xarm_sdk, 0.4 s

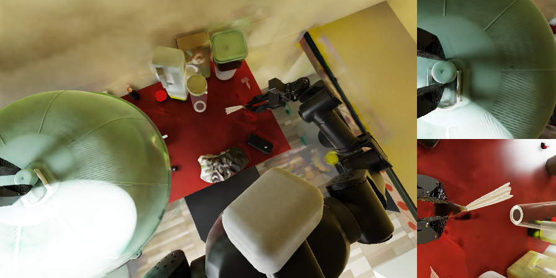R 434 -250 60, 27 59 -76, 90 -43 -1, 19. L 354 420 547, 1 -3 -100, -95 -31 0, 37. Camera 207 68 958, 18 -8 -98, -40 -92 0
right.set_servo_cartesian([433.6, -250.2, 60.4, -179.4, -40.2, 64.4])
right.set_gripper_position(171)
left.set_servo_cartesian([354.5, 420.4, 546.6, 179.9, -1.9, -72.0])
left.set_gripper_position(341)

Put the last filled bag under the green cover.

right.set_servo_cartesian([433.6, -255.0, 72.0, -179.4, -41.0, 68.5])
right.set_gripper_position(0)
left.set_servo_cartesian([354.4, 420.4, 546.5, 179.9, -1.9, -72.1])
left.set_gripper_position(0)
